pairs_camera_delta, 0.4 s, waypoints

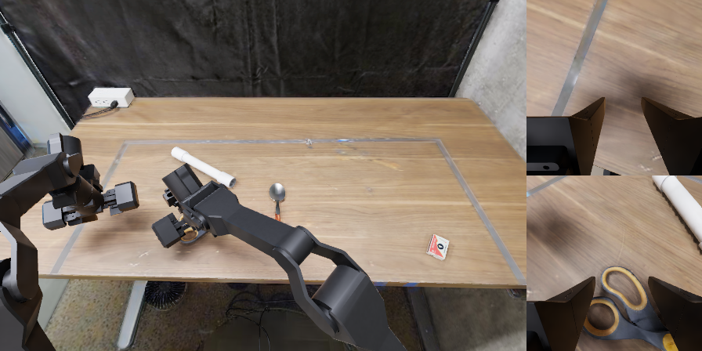R -184 100 729, -41 14 90, 77 -48 42, 62. L -382 95 704, -10 41 91, 94 -25 21, 43. Camera 632, -2 -68 -73

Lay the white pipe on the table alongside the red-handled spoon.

R: position x=+0 y=-2 z=-4 grip=-5 | L: position x=+0 y=+0 z=+0 grip=+1
